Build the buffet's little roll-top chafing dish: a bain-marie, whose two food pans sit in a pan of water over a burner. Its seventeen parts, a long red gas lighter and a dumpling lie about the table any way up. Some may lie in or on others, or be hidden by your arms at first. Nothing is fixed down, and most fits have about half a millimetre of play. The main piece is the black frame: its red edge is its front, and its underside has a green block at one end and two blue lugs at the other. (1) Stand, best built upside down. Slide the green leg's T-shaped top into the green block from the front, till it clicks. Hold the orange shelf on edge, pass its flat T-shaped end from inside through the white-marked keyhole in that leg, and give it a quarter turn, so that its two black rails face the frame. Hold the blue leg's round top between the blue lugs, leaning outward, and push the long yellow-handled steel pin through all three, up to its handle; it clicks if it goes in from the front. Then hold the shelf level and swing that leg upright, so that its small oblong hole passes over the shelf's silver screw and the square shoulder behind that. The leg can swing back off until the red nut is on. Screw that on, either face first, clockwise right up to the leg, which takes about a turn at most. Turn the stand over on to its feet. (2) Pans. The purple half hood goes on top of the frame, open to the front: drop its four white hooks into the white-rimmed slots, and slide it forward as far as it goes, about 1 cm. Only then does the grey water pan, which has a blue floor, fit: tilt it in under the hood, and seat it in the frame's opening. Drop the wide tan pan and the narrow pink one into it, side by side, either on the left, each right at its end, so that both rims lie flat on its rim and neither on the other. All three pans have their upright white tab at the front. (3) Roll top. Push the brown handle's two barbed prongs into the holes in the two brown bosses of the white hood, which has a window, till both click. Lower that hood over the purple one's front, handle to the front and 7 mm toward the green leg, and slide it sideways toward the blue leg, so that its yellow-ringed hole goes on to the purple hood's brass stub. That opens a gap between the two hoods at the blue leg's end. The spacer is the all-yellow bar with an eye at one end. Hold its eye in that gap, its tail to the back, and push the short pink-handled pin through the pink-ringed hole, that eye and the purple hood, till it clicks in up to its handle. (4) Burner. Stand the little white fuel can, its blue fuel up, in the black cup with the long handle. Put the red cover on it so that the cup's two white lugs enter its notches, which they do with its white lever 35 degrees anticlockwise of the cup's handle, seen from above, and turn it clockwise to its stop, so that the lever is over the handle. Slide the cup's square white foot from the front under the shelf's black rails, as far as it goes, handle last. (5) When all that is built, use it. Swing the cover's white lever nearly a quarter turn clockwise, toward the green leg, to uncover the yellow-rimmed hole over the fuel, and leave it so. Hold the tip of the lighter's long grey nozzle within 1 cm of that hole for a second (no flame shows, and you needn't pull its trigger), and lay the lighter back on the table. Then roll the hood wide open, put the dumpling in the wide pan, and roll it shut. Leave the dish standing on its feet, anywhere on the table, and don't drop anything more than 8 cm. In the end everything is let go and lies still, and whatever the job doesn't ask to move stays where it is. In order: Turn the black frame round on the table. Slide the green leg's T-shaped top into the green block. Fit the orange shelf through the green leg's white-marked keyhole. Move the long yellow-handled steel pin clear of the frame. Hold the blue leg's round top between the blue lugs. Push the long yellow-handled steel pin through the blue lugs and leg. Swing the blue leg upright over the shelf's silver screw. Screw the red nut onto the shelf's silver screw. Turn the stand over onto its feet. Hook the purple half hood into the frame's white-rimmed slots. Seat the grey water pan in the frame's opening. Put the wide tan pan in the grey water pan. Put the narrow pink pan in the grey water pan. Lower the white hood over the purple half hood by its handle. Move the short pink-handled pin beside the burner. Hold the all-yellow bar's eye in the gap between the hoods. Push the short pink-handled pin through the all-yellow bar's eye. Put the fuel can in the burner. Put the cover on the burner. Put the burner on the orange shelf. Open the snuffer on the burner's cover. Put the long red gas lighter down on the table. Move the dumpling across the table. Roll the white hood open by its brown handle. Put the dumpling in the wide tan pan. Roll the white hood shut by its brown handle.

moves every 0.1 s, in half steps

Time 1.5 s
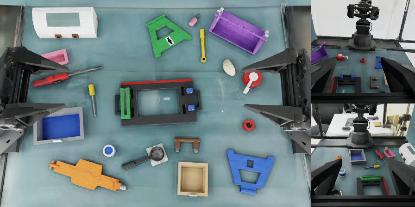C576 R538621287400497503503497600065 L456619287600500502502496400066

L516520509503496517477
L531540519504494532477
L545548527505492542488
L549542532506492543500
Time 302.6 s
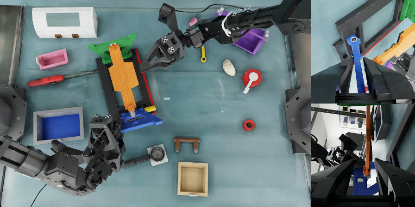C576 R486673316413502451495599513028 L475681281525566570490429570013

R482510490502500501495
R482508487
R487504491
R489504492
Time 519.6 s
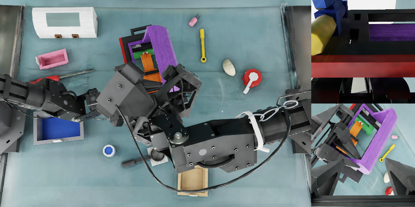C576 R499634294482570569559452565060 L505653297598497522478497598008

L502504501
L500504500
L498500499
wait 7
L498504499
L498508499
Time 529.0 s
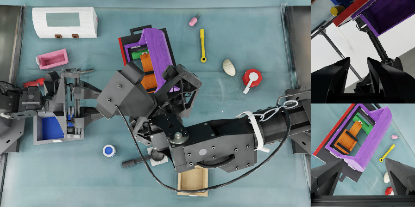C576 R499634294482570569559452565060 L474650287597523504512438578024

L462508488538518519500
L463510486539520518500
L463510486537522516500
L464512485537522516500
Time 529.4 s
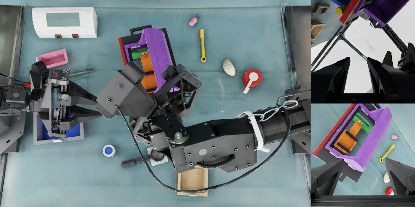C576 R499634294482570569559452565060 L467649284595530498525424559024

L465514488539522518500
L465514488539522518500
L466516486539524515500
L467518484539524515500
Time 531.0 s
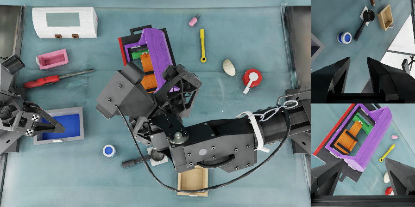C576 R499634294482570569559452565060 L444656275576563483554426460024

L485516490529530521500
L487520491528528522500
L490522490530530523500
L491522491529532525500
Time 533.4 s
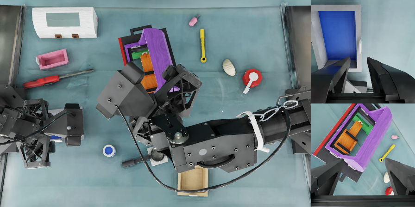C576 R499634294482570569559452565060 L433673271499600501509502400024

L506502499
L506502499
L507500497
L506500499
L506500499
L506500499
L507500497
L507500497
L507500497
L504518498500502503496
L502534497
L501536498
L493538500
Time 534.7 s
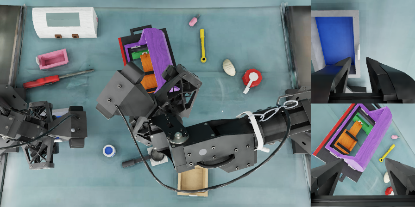C576 R499634294482570569559452565060 L434677270500600501508501400022

L492536501
L489532502
L490526500
L492524501
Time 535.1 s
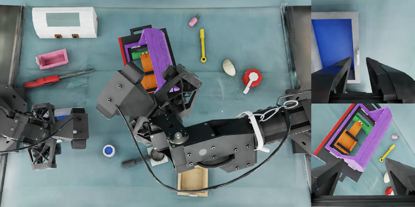C576 R499634294482570569559452565060 L434680270500600501508501400022

L492526501
L490526503
L489524502
L489518502
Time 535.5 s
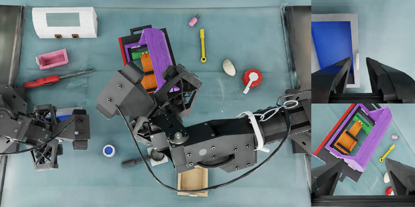C576 R499634294482570569559452565060 L434683270500600501508501400022

L490514503
L490510503
L490510503
L489510502503502507500
L489510502
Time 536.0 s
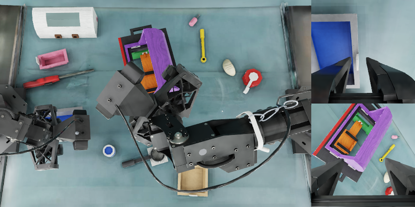C576 R499634294482570569559452565060 L434684270500600501508501400022

L490510503
L490508503
L490508503
L490508503
L493508503
L490508503
L490508503
L490508503
L490508503
L493508503
L493506503
L494504501
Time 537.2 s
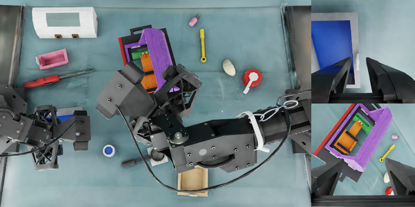C576 R499634294482570569559452565060 L434684270498600502507502400022

L494504501
L494504501
L496504502
L496504502
L494504501
L496504502
L496504502
L494504501
L494504501
L496504502
L493506503
L492508504
L494506501
L500502500
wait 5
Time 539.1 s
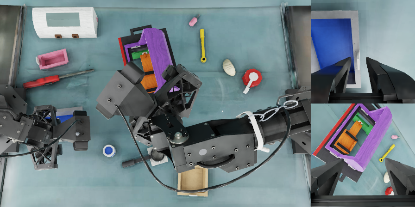C576 R499634294482570569559452565060 L433685270497600502507502400022

hold
hold
L501498498500500497478
L501498498500500497478
L501498498500500497491
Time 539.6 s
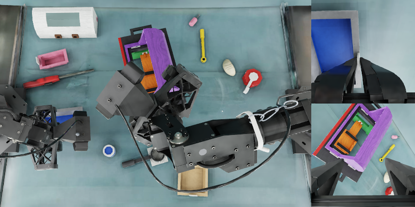C576 R499634294482570569559452565060 L433685270498600502507503400003

hold
hold
hold
hold
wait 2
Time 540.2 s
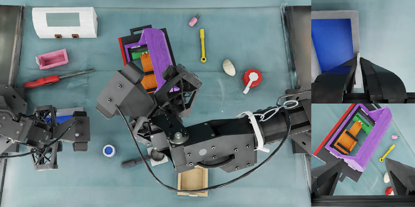C576 R499634294482570569559452565060 L433685270499600502506502400003

hold
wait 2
R519500484492488494500 L499478502
R535500468485474490500 L499454502
R549498458479466488500 L505432503499512502498
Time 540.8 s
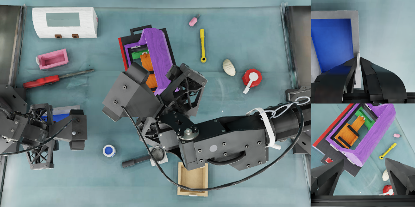C576 R502634292479575563552453572060 L432681271497600503505503400003

R551500448476464488500 L515416503494524501498
R535502461483476493500 L516440501496518499498
R535506461483476493500 L517440507494522501498
R541508458481470489500 L520432509493532503498
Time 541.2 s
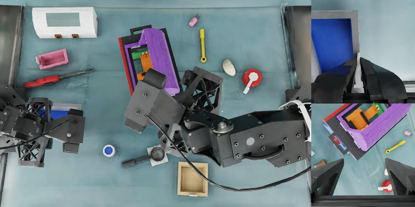C576 R509633285474582550537460584060 L433670271495600501489500401003

R550506450478464487500 L526418516492538501498
R552506446475462487500 L526414518492538501498
R552510446475462487500 L528414522492538501498
R552510446475462487500 L530416526492538501498
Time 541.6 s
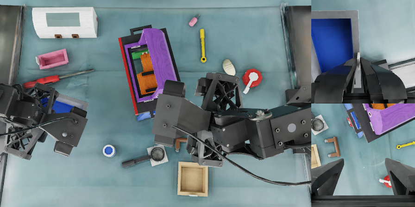C576 R518633277471590532514471595060 L436657275492600498463496407003

R553508445473464486500 L534420531492540501498
R553510445474464484500 L536424535492540501498
R553510445474462484500 L542432541492540504498
R552512446474462484500 L546438547492538504498
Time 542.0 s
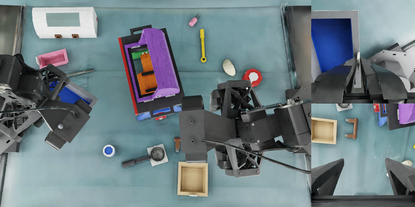C576 R527633269473596511490486598060 L441645281489599497440491421003

R552512446474464484500 L549450552492538504498
R554512447474466484500 L554458555492540501498
R535512464484478489500 L559474558492540501498
R517512480491490491500 L562482561492540501498
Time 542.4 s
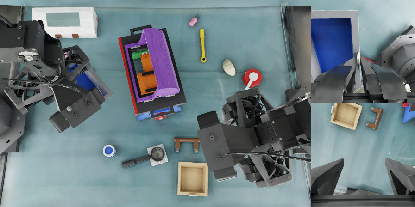C576 R535633262478598496473498596060 L449639291485599496421485440003

R507514490497496493500 L564494562493540503498
R502514494499498494500 L564500559493540503498
R502514494 L567506554492540501498
R502514494 L568510553492540501498
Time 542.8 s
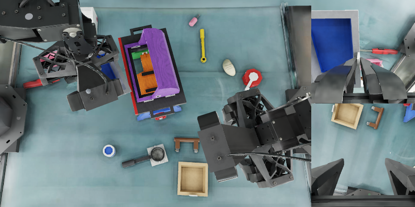C576 R535633261479598496473498596060 L458641299481598496410481461003

R502514494 L570514547493536503498
R502514494 L568514538494530501498
R500512493 L549506527496518499498
R500512493 L543502518498508496498
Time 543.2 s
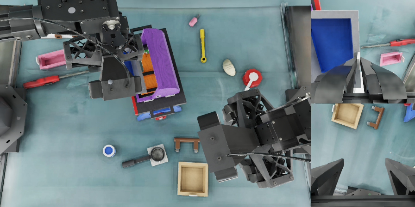C576 R535633261479598496473499596060 L470645306478597497405478480003

R501512496 L541500514
R501512496 L541500514
R501512496 L529496511
R499512494 L522494510
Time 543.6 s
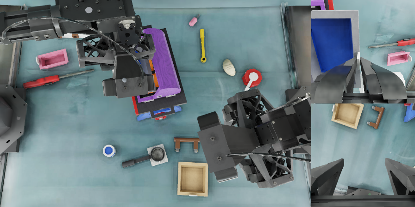C576 R535633261479598495473499596060 L475647307478597497404478481003

R499512494 L523494509
R501510496 L525496510
R500510497 L523496509
R500510497 L522492510
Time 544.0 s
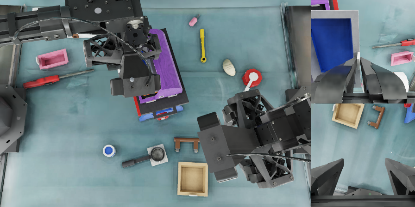C576 R535633261479598495473499596060 L477648308478597497404478481003

R500510497 L522492510
R500510497 L520490509
R498508496 L513490509
R498508496 L508488506
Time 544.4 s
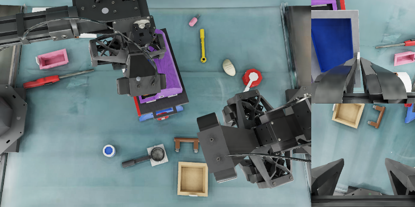C576 R535634261480598495472499596060 L480649308478597497404478481003

R498508496 L505486506
R500506497 L507486505
R500504497 L505486506
R500506497 L504486505
R500506497 L504486505
R500506497 L504486505
R500506497 L504486505
R500506497 L505486503
R500504497 L505488503
R500506497 L503488502
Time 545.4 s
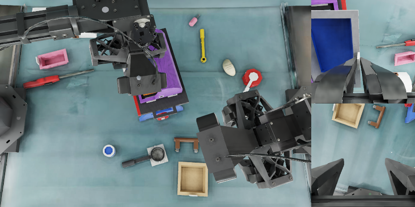C576 R535634261480598495472499596060 L480649309478598497404478481003

R500506497 L502488504
R500506497 L502488504
R500506497 L502488504
R500506497 L503488502
R500504497 L503488502
R500506497 L503488502
R500504497 L502492504
R500504497 L500492503
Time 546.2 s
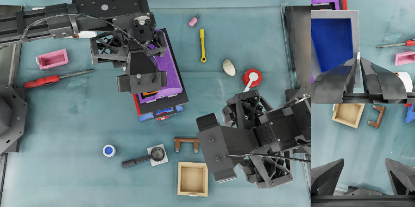C576 R535634261480598495472499596060 L481648309479598496404479481003

R500506497 L500494500
R500506497 L500494500
R500506497 L501494498
R500506497 L501494498
R500506497 L501494498
R500504497 L501494498
R500502497 L501494498
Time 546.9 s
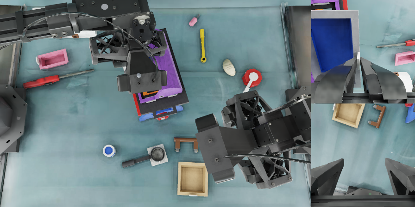C576 R535634261481598495472499596060 L481648309479598496404479481003

L500496500
L500496500
L500496500
hold
L512500501500498500498
L522504503
L529512503500496503498
L531522505501494506498
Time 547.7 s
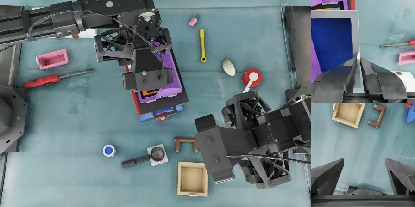C576 R535635261481598495472499596060 L484647310481598497404480480003

L523530502503494500498
L516538501502496494498
L507542500504498491498
L498540496504498491498
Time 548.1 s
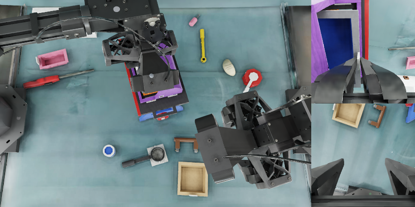C576 R535635261481598495472499596060 L488652311485599498404485478003

L493528495502498490498
L493514495502498494498
L492514494502500494498
L492518494503500492498
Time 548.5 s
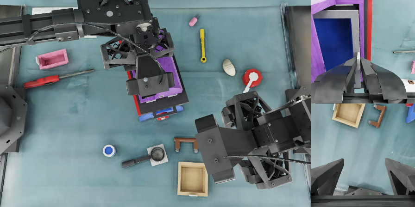C576 R535635261481598495472499596060 L487655311491600499403491478003

L492520494504500491498
L492522494504498491498
L492516494502500494498
L492510494
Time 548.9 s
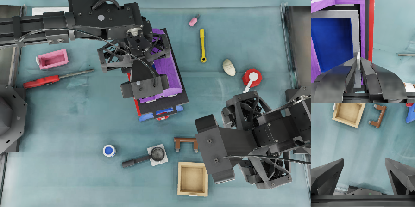C576 R535635261481598495472499596060 L487657311497600501403497477003

L493506495
L495506494
L495506494
L495506494
L495506494
L495506494
L495506494
L495506494
L495506494
L495506494
L495504497
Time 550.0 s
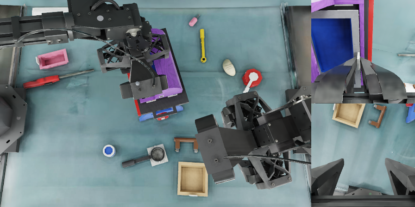C576 R535635261481598495472499596060 L487657311497600501403497477003

L496504495
L496504495
L496504495
L495504497
L495504497
L498502496
L498502496
L498502496
L498502496
L497502498
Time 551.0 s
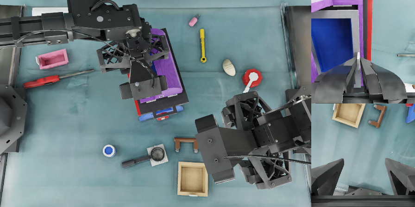C576 R535635261481598495472499596060 L486658310497600501403497478003

hold
hold
hold
L501508498502500497498
L503514495502500494498
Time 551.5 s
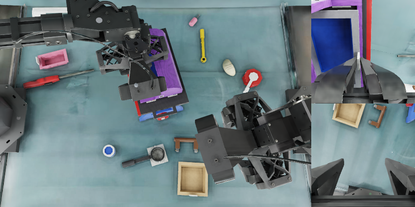C576 R535635261481598495472499596060 L486658310498600501403498478003

L505514496503500492498
L501514498
L500514500
L500514500
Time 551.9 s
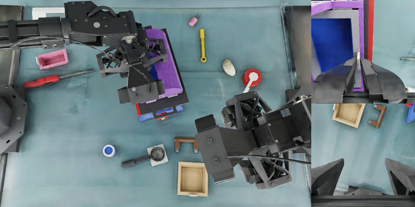C576 R535635261481598495472499596060 L486660310501600502403501478003

L500512500
L501510498
L501508498
L501508498
L500510500
L501508498
L501508498
L501508498
L501508498
L500508500
L500508500
L500508500
L500508500
L500508500499500502514
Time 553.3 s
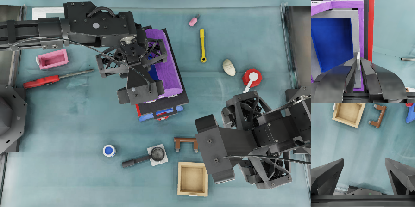C576 R535635261481598495472499596060 L487661310501600503403502478004

L500508500499500502510
L500506500500500500507
hold
L499496502
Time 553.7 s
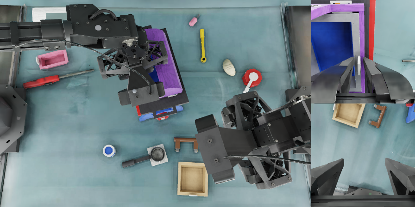C576 R535635261481598495472499596060 L487662309501600502403502478012

L499494502
L499494502
L499494502
L499494502
L499494502
L499494502
L499494502
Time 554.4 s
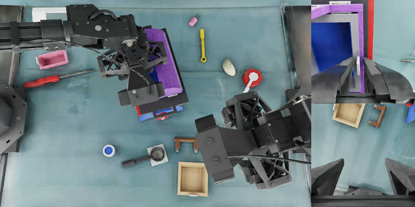C576 R535635261481598495472499596060 L486662309500600502402501478012

L500494503
L500496503
L500494503
L502496501
L502494501
L502496501
L502496501
hold
R491524481500504497461 L502482501
R482546466499512494461 L502468501
R480558455500512493475 L503456502
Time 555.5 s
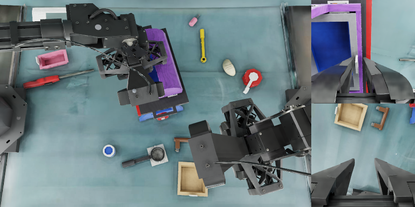C576 R534637258482598495476500597028 L486662309499600502402500478012

R481564450501512491493 L506448502
R480568452501514491500 L506444502
R480564455501514491500 L506446502
R480564455501514491500 L506460502
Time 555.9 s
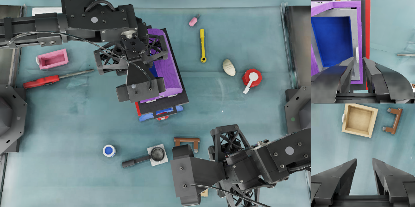C576 R530650249488599497486501599022 L486655309499600502402499478012

R480564455500514493500 L506474502
R478558455501512496500 L506480502
R477558457501514496500 L504484501
R478560458499514494500 L504484501
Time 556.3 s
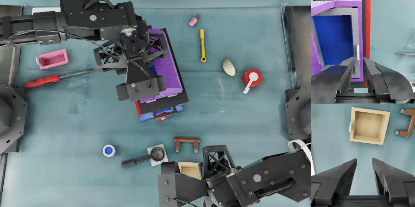C576 R527662242493600499495500600022 L486653309499600502402500478012

R480556462499512494500 L503488502
R484534474500508497500 L503490502
R489528480500506500500 L503490502
R490526483500508500500 L503490502
